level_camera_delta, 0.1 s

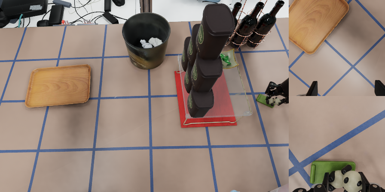R 547 772 329, 0 100 0, 85 0 -52, 49. L -474 468 235, 0 100 0, 70 -1 -71, 87. Camera 804, -3 91 42, 100 4 0

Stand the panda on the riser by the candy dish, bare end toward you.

R500479500500500500460 L500500500500500500501
